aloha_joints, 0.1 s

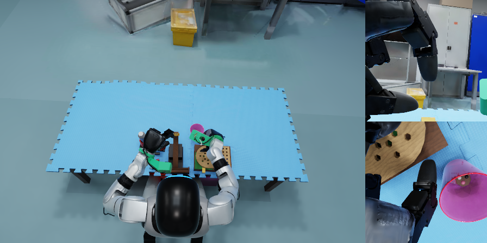R joints -34 -25 30 20 -30 45 24, 359 -114 73, -22 41 -89, 97 1 -24, 49, tips 3 57 128, 0 115 121, -42 46 51. L joints -14 37 -25 -23 42 7 8, 317 42 223, 49 -53 -69, -46 51 -73, 26, tips -5 -71 128, -6 -105 123, -46 -48 60. Camera -132 -2 1105, 52 -1 -85, 1 -100 2
[-0.240, 0.654, -0.434, -0.406, 0.727, 0.124, 0.144, 0.27, -0.005, -0.071, 0.128, -0.006, -0.105, 0.123, -0.046, -0.048, 0.060, -0.591, -0.437, 0.528, 0.354, -0.526, 0.777, 0.422, 0.51, 0.003, 0.057, 0.128, 0.000, 0.115, 0.121, -0.042, 0.046, 0.051]

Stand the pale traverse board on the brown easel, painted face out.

[-0.223, 0.783, -0.346, -0.328, 0.557, -0.195, 0.287, 0.34, -0.005, -0.072, 0.128, -0.006, -0.104, 0.123, -0.046, -0.048, 0.060, -0.575, -0.440, 0.524, 0.350, -0.527, 0.779, 0.416, 0.58, 0.004, 0.057, 0.127, 0.000, 0.114, 0.121, -0.042, 0.046, 0.051]
